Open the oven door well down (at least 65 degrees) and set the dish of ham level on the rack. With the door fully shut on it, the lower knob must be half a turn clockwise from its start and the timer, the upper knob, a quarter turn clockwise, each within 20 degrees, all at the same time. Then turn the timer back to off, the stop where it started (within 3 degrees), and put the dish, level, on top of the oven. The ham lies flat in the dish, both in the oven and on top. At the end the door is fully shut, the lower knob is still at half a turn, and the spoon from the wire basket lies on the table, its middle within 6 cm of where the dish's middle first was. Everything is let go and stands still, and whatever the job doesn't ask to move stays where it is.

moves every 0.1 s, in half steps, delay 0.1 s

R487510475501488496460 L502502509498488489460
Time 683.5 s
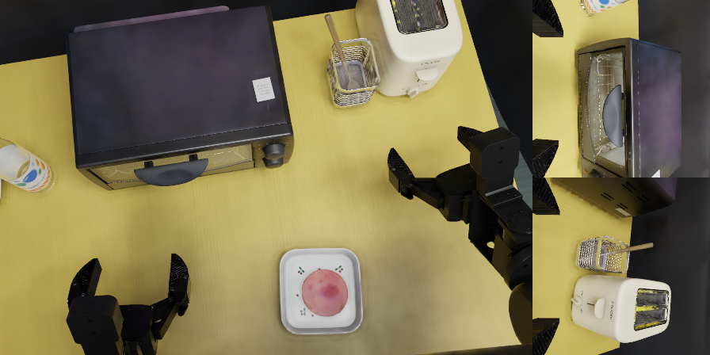C576 R563697318475560576595500532106e603645190 L455694273496557582600499506106e467626142

R474522449502478490460 L504502517496478479460
R479524457497484493460 L504494517501484486460e492516510
R475526454497482495460e553472499 L502494519501484486467e481514510
R473524447502476492460e565464502 L508504518496480479484
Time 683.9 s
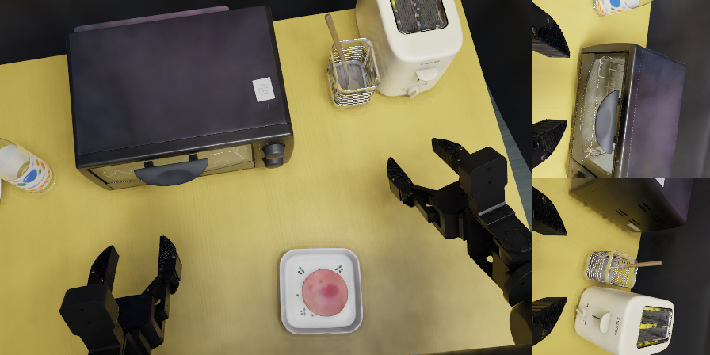C576 R559699311469560574591495542065e608641187 L456694275492559580598488518067e469629144

R481526455500482492460 L507500516499486485493
R480524453497484493473 L502494517499484485500e497516514
R471524445500476490487 L504500517496476479500e500522520
R479522457499482494495 L504496517501486486500
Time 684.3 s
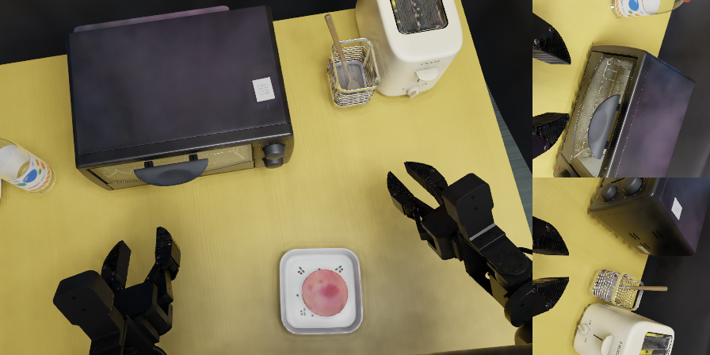C576 R555703303463561570584489554023e617636188 L457695277489562577592476532056e471633147

R479522457499484494500 L506498518501486486500
R473526445502478492500 L504504517496478479500e511524523
R479522455499484496500 L501500515497484485500e484516515
R479524455497482493500 L501502515499486485500
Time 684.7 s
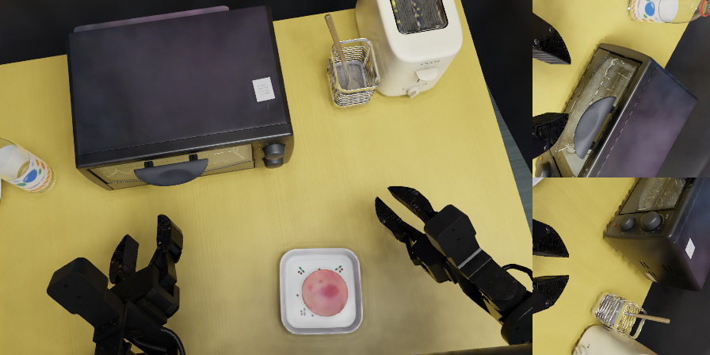C576 R550707294457562565575485564020e622632188 L458695281487565575583465544056e474637151

R473524447500476490500 L506504518498478479500
R479520457499484494500 L503502515499484485500e497514516
R477520454499482494500 L503500515497484485500e484516515
R473524445502476490500 L505506515496478479500
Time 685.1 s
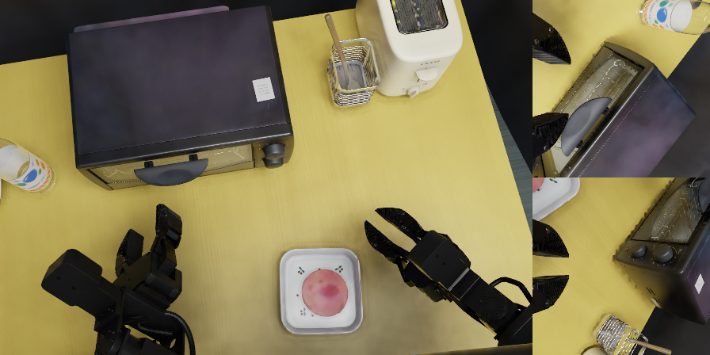C576 R546711286452564560565480573020e626630189 L458695283486567573572457554056e474640155

R481520457499484494500 L507500516499486485500
R479520457499484496500 L503502515497484485500e492514517
R473524445500476492500 L504504519496476479500e485518521
R479520457499482494500 L507502516499486485500
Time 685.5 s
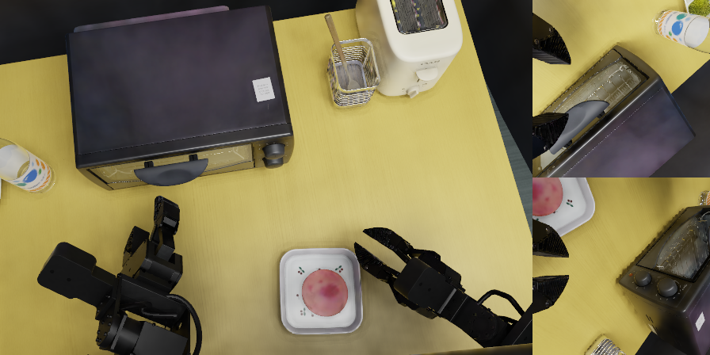C576 R541715277448566554553476581020e628629191 L459696286485571569557449565056e475643159

R478518458499484494500 L509502514499486485500
R474524447502478490500 L507504516496478479500e499516522
R480518459499484494500 L507502516499486484500e478512516
R481520457499482494500 L507502516499486485500
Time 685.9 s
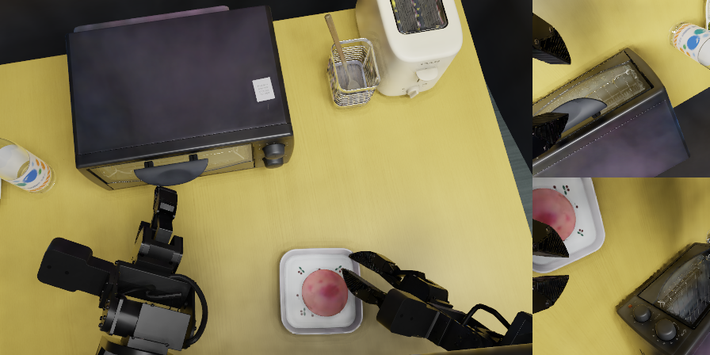C576 R537719268445569547541473587020e630629194 L460696289486574566541444572056e475646163

R474524447502476490500 L507504516496478479500
R481520457499484494500 L509500516499484485500e486512519
R478518458499484496500 L505502515499484485500e484512519
R474524447502476492500 L511504517496480479500
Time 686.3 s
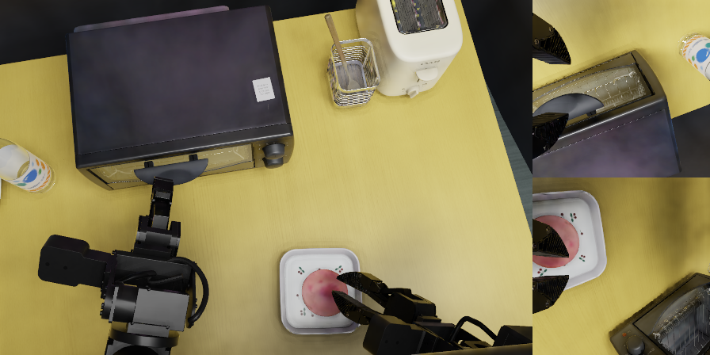C576 R532722260443571541528470591020e630630196 L461697292486576563525441577056e474648167

R480518459499484494500 L507500516497486485500
R483516464499486494500 L507500516499486485500e484510519
R480518461502482492500 L505504513498482483500e479512520
R479518457499482494500 L509502514497486485500
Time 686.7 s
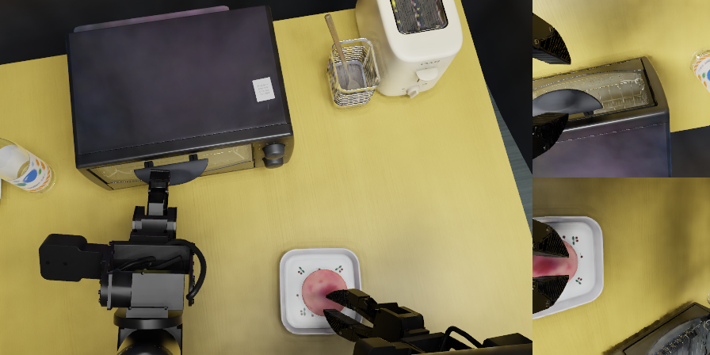C576 R529726252442574534514468594020e630631197 L462697295488579560508441580056e474650171

R487510475498492498500 L506500510500492492500
R490508481500494498500 L503502507499494494500e476506509
R490510479501492496500 L503504507500492492500e465506511
R489510477499492496500 L504500509499494494500
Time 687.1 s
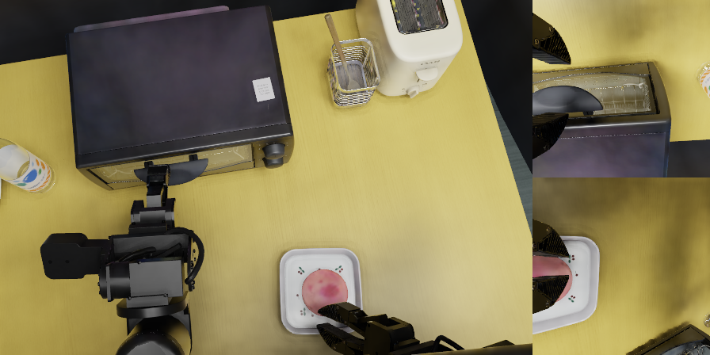C576 R526728246442576530506467594020e629633198 L463697296489581558497441581056e472652174

R490508481498492498500 L507500506499494494500
R491508484500494498500 L505500505499494494500e473504511
R495508487500494498500 L503502505499494494500e459504512
R493506484498494498500 L503502507499496496500
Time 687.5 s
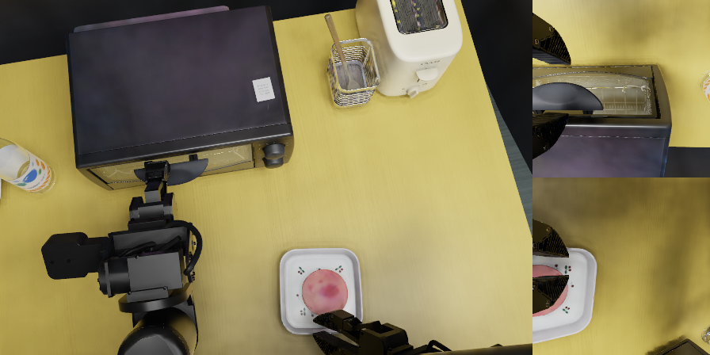C576 R524730243442577527500467594020e628634199 L463697297490581558490442581056e468653176

R492506488 L505502505499496496500
R494504490500498500500 L503502503e469502512
R497502495 Le464500507
hold
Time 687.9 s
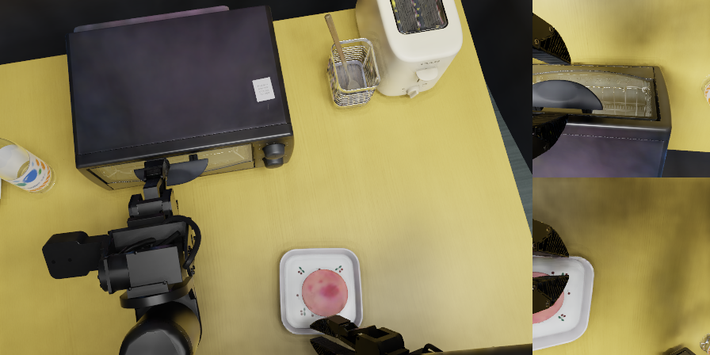C576 R523730241442577525498468595020e627634199 L463698298490582557487442580056e464653178

L504500499
hold
hold
hold
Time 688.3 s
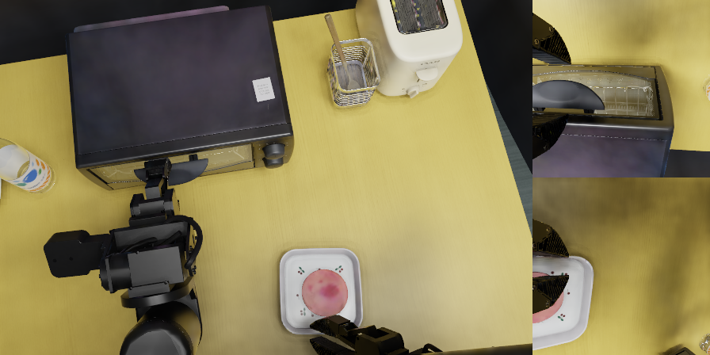C576 R523730241442577525498467595020e627634199 L464698298491582557487442581056e462653178

hold
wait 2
R508508490 L497516512
R519514479 L497532522
R517528485 L498532520e466504525
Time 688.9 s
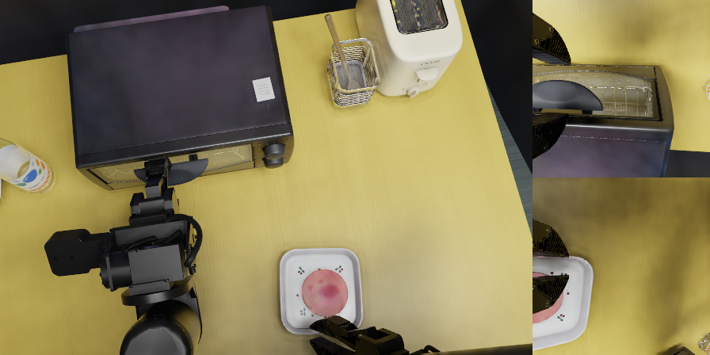C576 R524731240441577526498467594020e627634199 L464700300490582557487442581056e461654179

R510534502 L497522516e456502523
R503530515 L500512502
R501526515 L504508489
R501518513 L508510465
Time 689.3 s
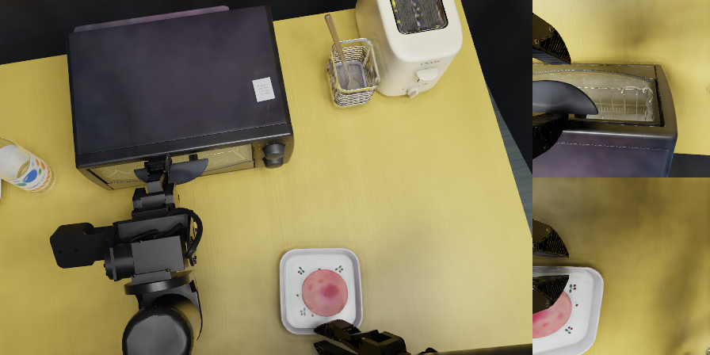C576 R525737240442577525497468595020e627635200 L463703301490581557487442580056e456654181

R500512508 L510518445e474480458
R501506506 L513530429e472474449
R499502504 L514538425
R499500504500502500480 L509518441495502497500
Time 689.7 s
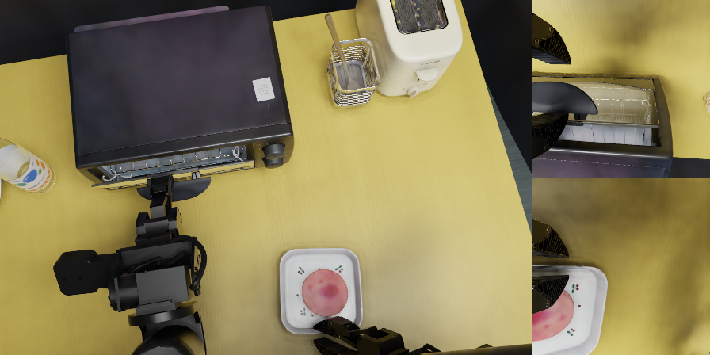C576 R525739241442577525497467595020e626636200 L464705293490580559487440579056e453650174

R500500502500502500480 L501494457494502499500
R502500502500500500487 L468476489
L441476508
L424474519
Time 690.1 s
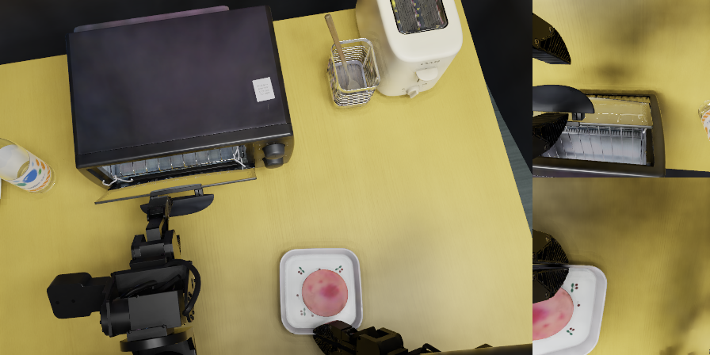C576 R525739241442577525498467595004e626637200 L462705286492582556488443581056e449647169

L454482513
L455496517
L446510523
L431510528
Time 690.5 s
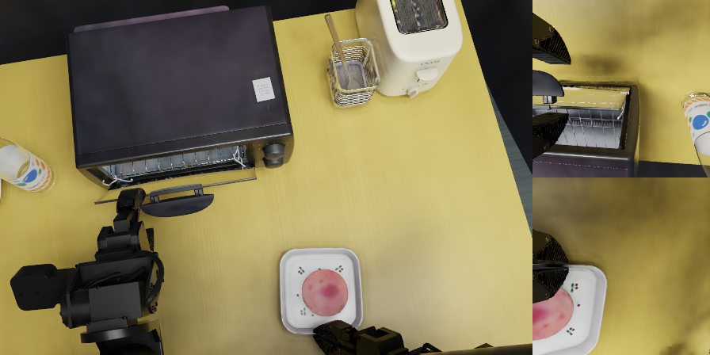C576 R525739241442577525498467595004e626636200 L452703289492582557488443581056e443645170

R500486500 L449522507
R500472500 L467536491
R496452499 L488544461508500502480
R496442499 L502540443518500502481
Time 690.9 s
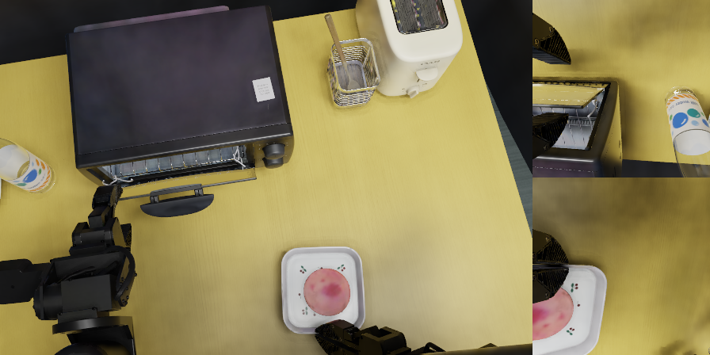C576 R526736241442578525497468595004e627635200 L443708290491580559488440579054e439643170

R494458499 L507534448508500500485e525478448
R494460499 L507550448506498499494e529484459
R498454498 L505554456518498504500
R496452499 L507562446514500503500
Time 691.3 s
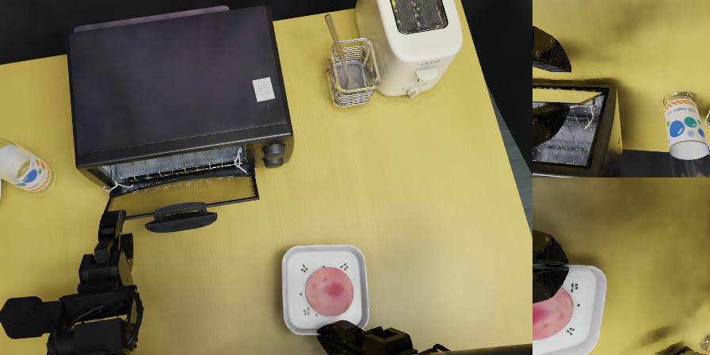C576 R526727241442578525497468595004e630632199 L443713284489570570489429570038e443639160

R497456497 L508560455508500500500
R496458499 L505552466508500500500
R496462499 L504546472506498501500
R496468499 L504540474504498501500
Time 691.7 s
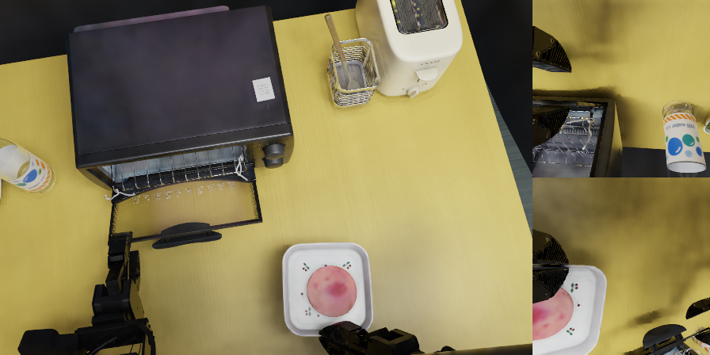C576 R526719241442578525497468595004e633629198 L444722278488563577491422562038e446637156

R496478499 L504528482
R496488499 L503526486502500500500
R497496497 L502522490504500499500
R498498498 L502522490504500499500
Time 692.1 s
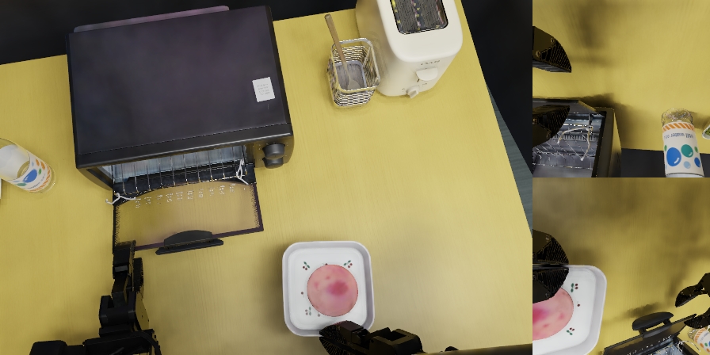C576 R526716241442577525497467595004e633628198 L444726275487559579491420559038e448638156

L502520492
L502520492502500500500
R498498500 L502516492
L502516492
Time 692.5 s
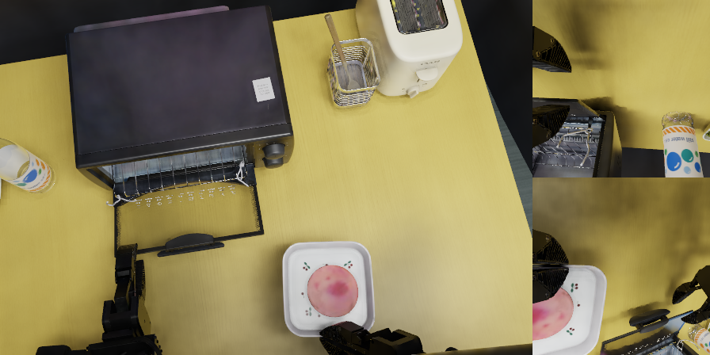C576 R526716241442577525497468595004e633628198 L444729274487557581491418556038e449639157

L501512494
L501508494
L503504497
L503504497
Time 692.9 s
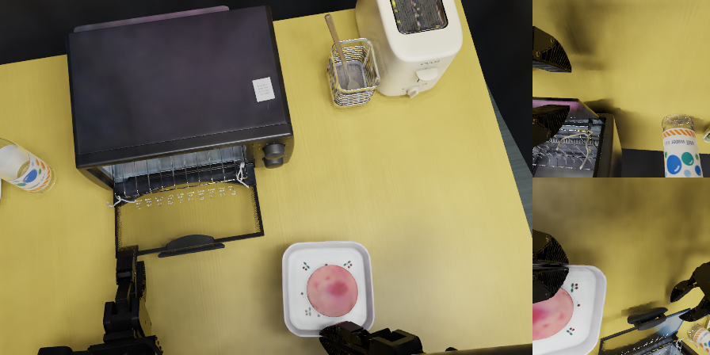C576 R526716241442577525498467595004e633628198 L445730274487557581491418556038e449639157

L501504496
L501504496
L503504497
L501504496
L501504496
L500504498
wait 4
R471500512
R444498523500496500496
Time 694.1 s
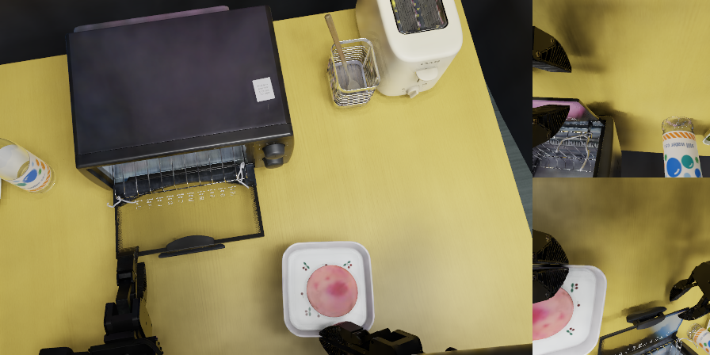C576 R525716241442578525497468595004e632629198 L445731274487557581491418557038e449639157

R428496532
R454500525502498500496
R452500522500496500496
R443504527
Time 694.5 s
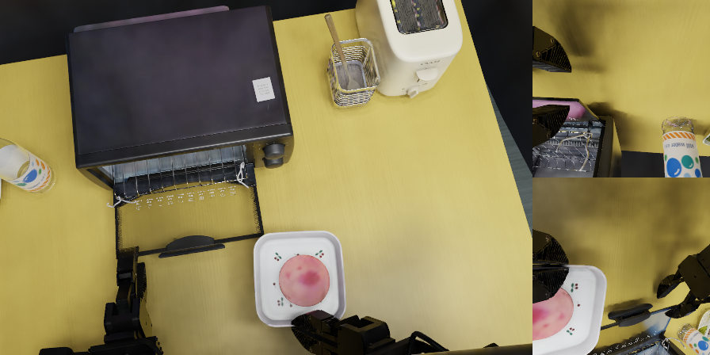C576 R514715245441577523495468594004e624637199 L445731274487557581491418557038e449639157

R429496536502496500496
R454498523
R454500523502498500496
R444504525500496500496
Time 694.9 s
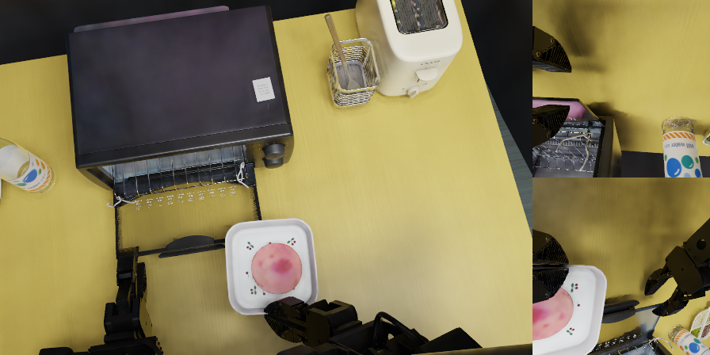C576 R503715250441578522492467594004e614645202 L445731274487557581491418557038e449639157

R428498532500494502496
R454500525
R454498525
R445502527500496498496
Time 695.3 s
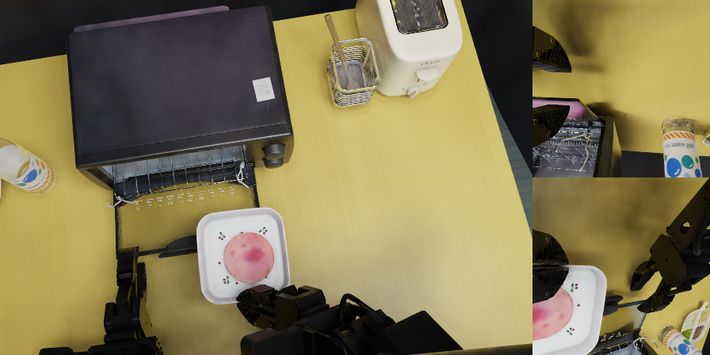C576 R492715254440577520489468594004e604651207 L445731274487557581491418557038e449639157

R429496536
R457500528502498500496
R466500534500498500496e470514543
R461504547e463514558
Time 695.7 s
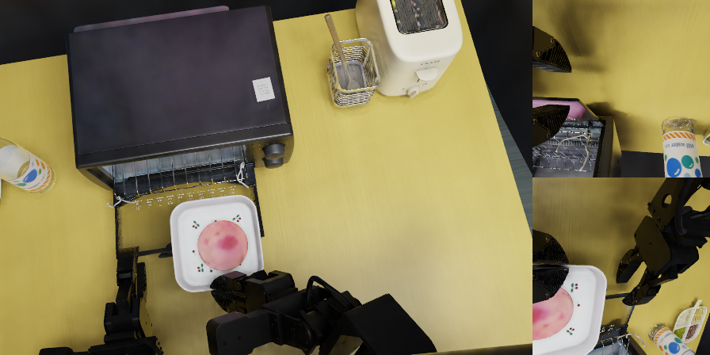C576 R482715259439577518487468594004e594655212 L445731274487557581491418557038e449639157

R454496564502498500496
R463496566
R476500573
R480498582
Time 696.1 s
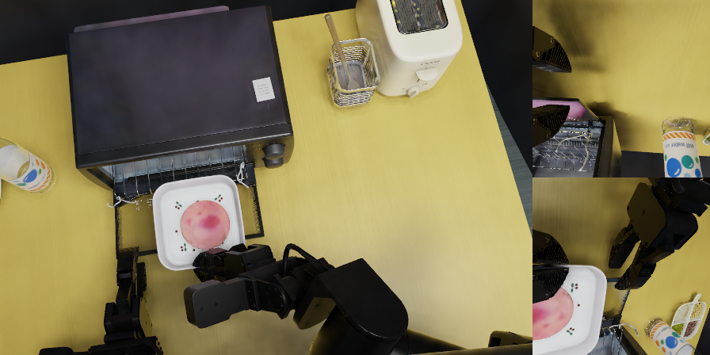C576 R475716270439578517485468594004e588657223 L445731274487557581491418557038e449639157

R488498555e489500553
R488498555e492496558
R486502565
R483498580
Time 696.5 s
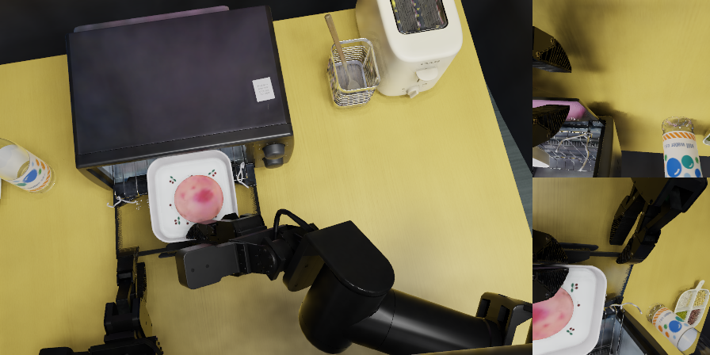C576 R472716281439578517485469594004e584657233 L445731274487557581491418557038e449639157

R488496557
R489498551e489490549
R487500550e488488555
R491498559
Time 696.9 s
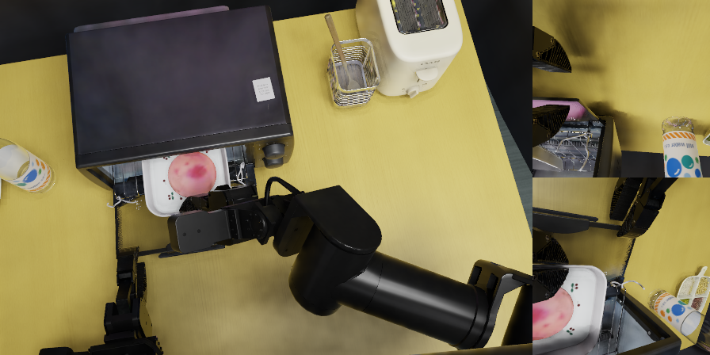C576 R469716292439577516486469594004e580656241 L445731274487557581491418557038e449639157

R492498547
R490498537
R494498529e497488534
R496504520e501490533
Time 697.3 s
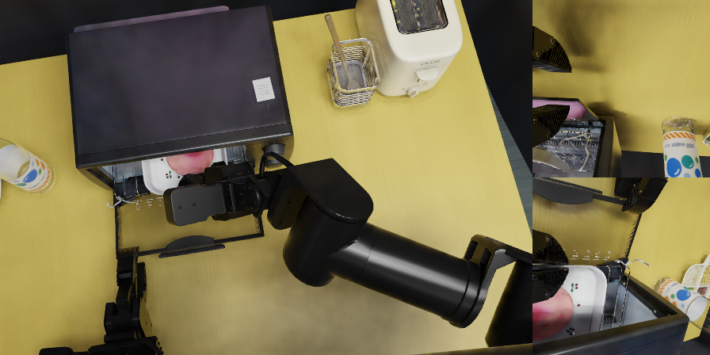C576 R467716300439577517486468594004e578654248 L445731274487557581491418557038e449639157

R500508518
R501514513
R499512512
R498506510
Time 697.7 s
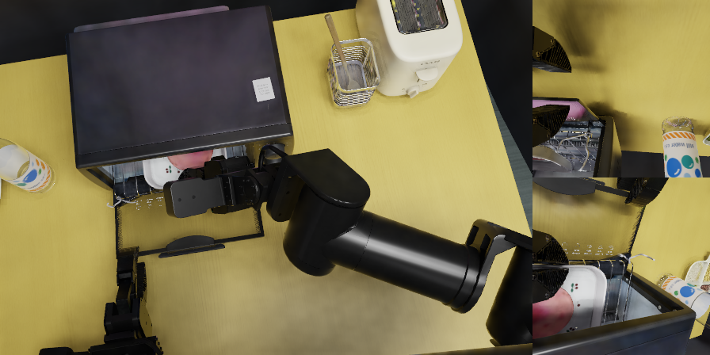C576 R467718302439578517485468594004e578653252 L445731274487557581491418557038e449639157

R496504507e502492521
R497506505e503490523
R503506507502498498516
R503504505500500498516
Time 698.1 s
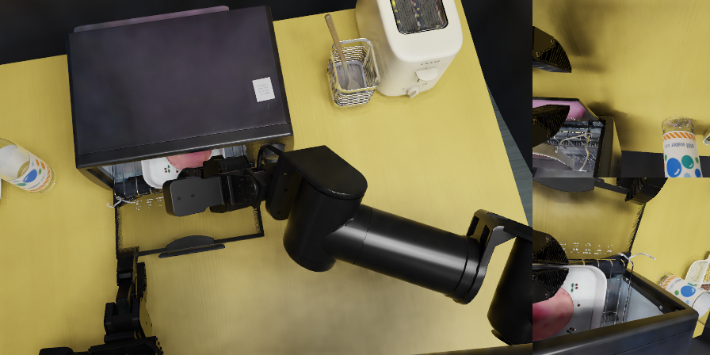C576 R466719303439577517486468594005e578652254 L445731274487557581491418557038e449639157

R501500504500500500513
R502502502500500500506
R502502502
R503504503
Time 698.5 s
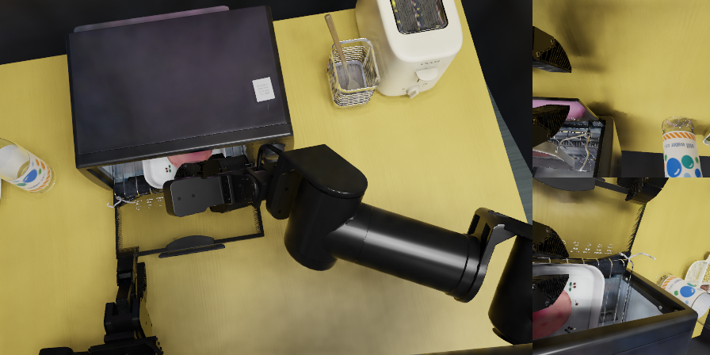C576 R466719303439577517485467593019e579651255 L445731274487557581491418557038e449639157

R503502503
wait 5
R501488496
R502478492
R517460487502508502500
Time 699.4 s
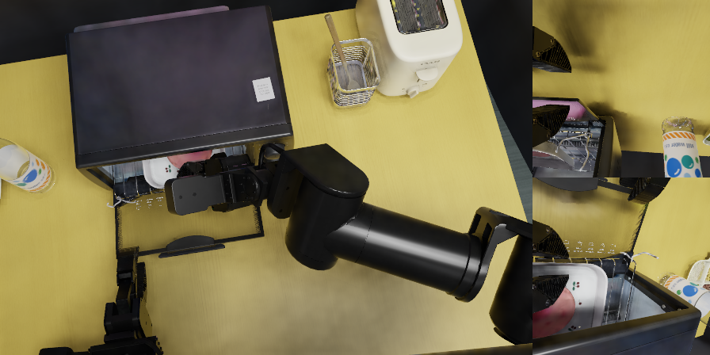C576 R467718303439577517486468594019e580652254 L445731274487557581491418557038e449639157

R537452481501514504500
R529464482499510506500e539502490
R539484492499516506500e543504481
R559494500501522506500
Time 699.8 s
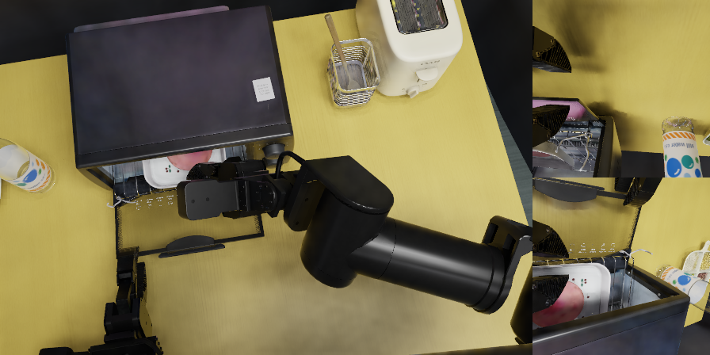C576 R473711301439576523495467594019e586653251 L445731274487557581491418557038e449639157

R565500493498524508500
R569500494498524508500 L499488512502500500500
R571498495500526510500 L497476524506500501500
R568500496500526508500 L496470530508500502500
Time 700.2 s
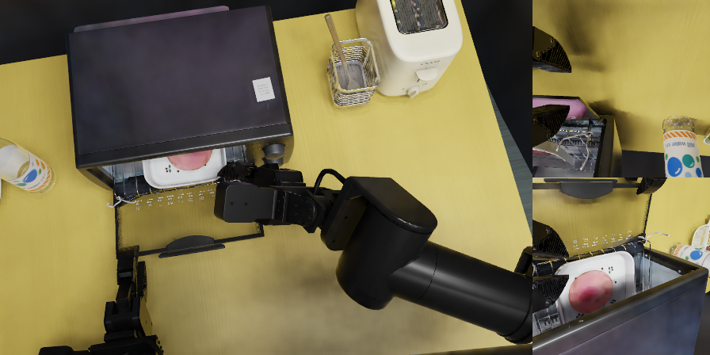C576 R486710302440572534513467593019e596654241 L445729275488557581491418556037e449639157

R565500493498524508500 L493468521
R568498496498526510500 L495466513
R568500498498526508500 L495468505
R562502495498526508500 L494450519502500500516
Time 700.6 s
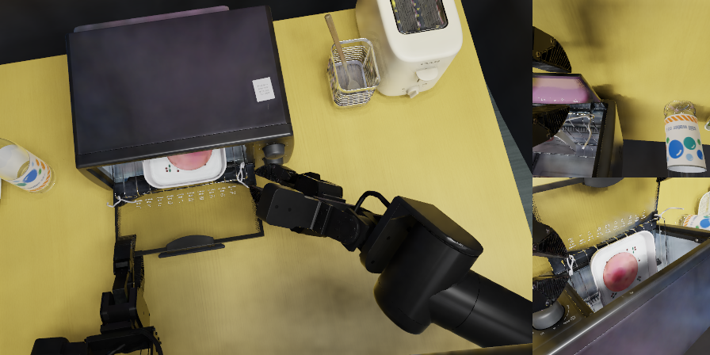C576 R500710302443569545532468589019e604653228 L445724278487555582491417555037e448639157

R560500497500528510500 L491434533502500500516
R554504495498524508500 L490432537504500501512
R533510497498524508507 L491434543505500503521
R514510503500526508507 L489434551503500503518e502510511
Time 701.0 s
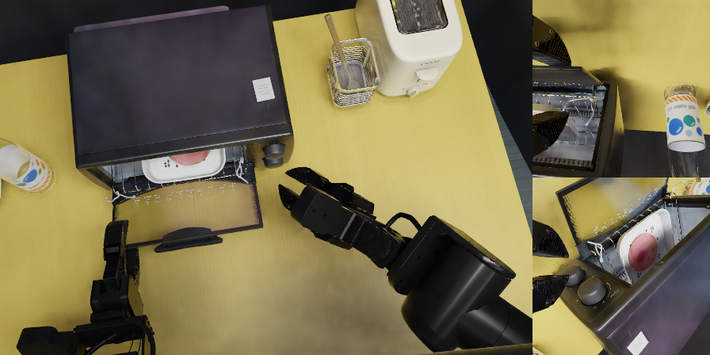C576 R512710303449566555550470581020e607652215 L444714282488556582491417556055e447637156

R507516497498524508505 L488432555504500501513
R504518499498524508507 L487434563506498501500
R502518500500526510506 L486440566506498501500
R498518498500526510505 L485442568506500501500
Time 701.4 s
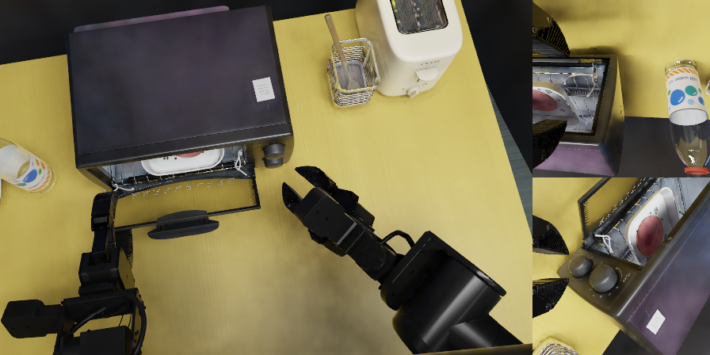C576 R514713304456562564565473571028e601652207 L442705292488557581491418556071e446640160

R502522498498530510525e473502482 L487452571
R500522500498532510524e472504490 L486458577
R498516502499520506517 L488472557
R494516499500524510506 L491482541
